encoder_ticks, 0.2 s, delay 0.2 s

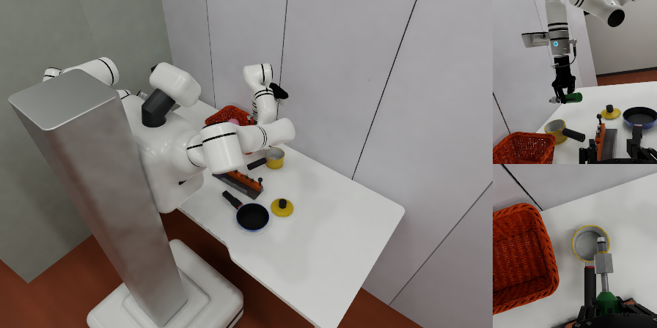R joints 69 110 -94 -73 -143 -111 243, 385 -75 179, 12 4 -99, -29 -95 -7, 28. L joints 13 -68 -47 -87 15 -58 152, 212 158 208, 38 -89 -26, -92 -33 -22, 45. Camera -392 -618 1027, 55 43 -72, 62 -79 0
2837,3297,981,1212,423,780,4817,28,2192,1279,1514,1062,2213,1388,3782,45

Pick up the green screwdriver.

3013,3342,1039,1272,455,687,5105,0,2256,1543,1432,906,2114,1351,3584,47
